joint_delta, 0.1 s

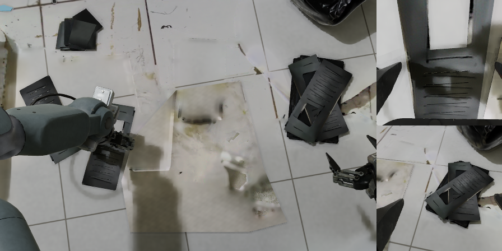R joints -122 49 42 114 32 -1 -6, 293 -330 219, 78 22 -58, 28 -96 1, 101. L joints -10 -63 113 -72 -127 22 -16, 398 225 10, 0 0 -100, -34 -94 0, 101. Camera 139 45 1331, 21 -2 -98, -11 -99 0

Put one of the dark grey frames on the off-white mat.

L505497501511499499504501
